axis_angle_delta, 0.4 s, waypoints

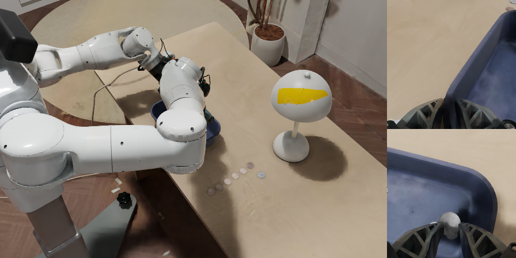R 500 -35 89, 30 8 -95, 27 -96 0, 23. L 560 130 47, 38 -60 -71, -83 -56 4, 11. Camera -43 -792 1086, 38 55 -74, 82 -57 0

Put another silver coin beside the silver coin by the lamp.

right position: 3.6 -16.2 -0.5; rotation: -0.04 0.03 -1.00 3.8; gripper: 1.6
left rotation: 0.67 0.64 0.38 0.1; gripper: 0.3
